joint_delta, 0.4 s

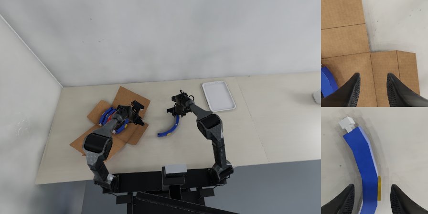R joints 23 127 -92 2 60 25, 397 -131 42, -1 0 -100, -5 -100 0, 44. L joints -21 105 -66 -8 41 28, 360 148 94, 20 -18 -96, -67 -74 0, 32. Camera -99 27 1070, 49 -3 -87, -7 -100 0

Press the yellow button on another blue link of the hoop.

R505513516497468501496 L396543454515503454507
